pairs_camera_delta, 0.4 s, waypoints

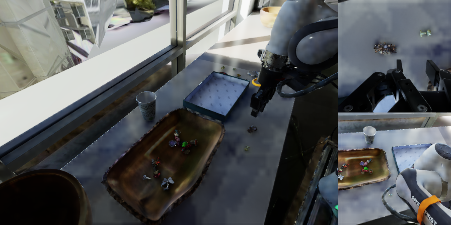R 317 -6 648, -2 78 62, -75 40 -53, 40. Camera 574, -4 -75 -66

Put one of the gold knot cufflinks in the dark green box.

position x=-21 y=+109 z=+16 rotation rx=+2.5 ry=+2.0 rz=-2.5 grip=+1
